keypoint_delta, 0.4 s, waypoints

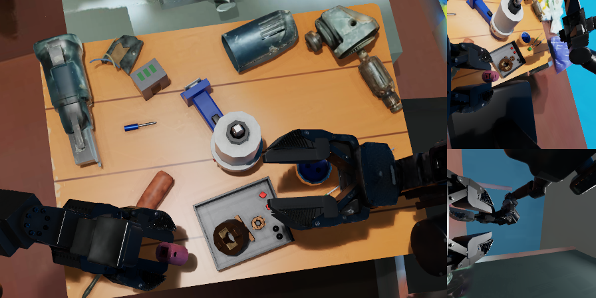R 59 752 110, -90 -42 -9, -10 0 100, 43. L -82 880 32, 60 79 -12, -20 1 -98, 28. Camera 1016, 0 98 19, 100 0 0

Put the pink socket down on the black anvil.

R500500500500500505501500496 L474491520575419521562419497
